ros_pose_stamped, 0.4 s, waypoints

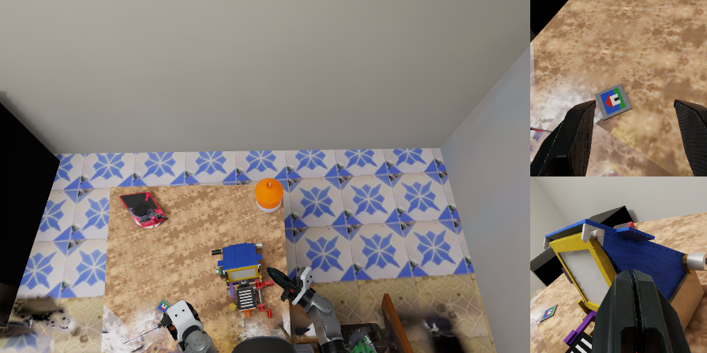R 284 -24 114, 63 77 5, 69 -53 -50, 0. L 195 237 100, 61 54 -58, 57 -80 -15, 48. Camera 73 13 1146, 44 -3 -90, -3 -100 2
right_pose: {position: {x: 0.2841, y: -0.0241, z: 0.1139}, orientation: {x: -0.679, y: -0.126, z: -0.552, w: 0.467}}
right_gripper: {position: 0.0000}
left_pose: {position: {x: 0.1947, y: 0.2374, z: 0.0997}, orientation: {x: -0.857, y: -0.238, z: -0.411, w: 0.202}}
left_gripper: {position: 0.0476}

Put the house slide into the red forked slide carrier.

right_pose: {position: {x: 0.2839, y: -0.0242, z: 0.1136}, orientation: {x: -0.679, y: -0.125, z: -0.552, w: 0.467}}
left_pose: {position: {x: 0.1917, y: 0.2638, z: 0.0237}, orientation: {x: -0.757, y: -0.421, z: -0.439, w: 0.239}}
left_gripper: {position: 0.0486}
